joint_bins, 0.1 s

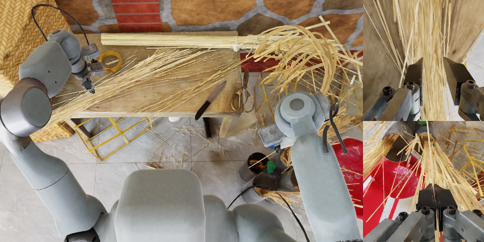R joints -38 -74 25 122 50 9 -77, 254 -379 723, 13 -35 -93, 95 30 2, 3. L joints 106 71 -35 -78 -85 23 56, 541 317 498, 1 -1 -100, -90 -45 0, 23. Camera -8 -36 1572, 35 0 -93, -2 -100 -1

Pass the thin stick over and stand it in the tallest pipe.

131 125 125 128 124 128 125 0 128 128 128 128 128 128 128 61
